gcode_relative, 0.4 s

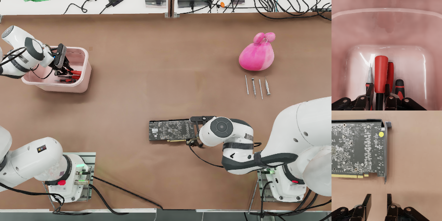R 107 -107 81, 0 10 -99, 6 -99 -10, 26. L 531 591 58, 1 -31 -95, -100 7 -4, 18. Camera -44 38 1051, 32 1 -95, 0 -100 -1

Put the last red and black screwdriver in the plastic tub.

T1 G91 G1 X-0.1 Y0.5 Z-0.5 A0.0 B0.0 C0.0 S26.4
T2 G91 G1 X0.5 Y0.1 Z-0.1 A-0.3 B0.1 C0.0 S33.2
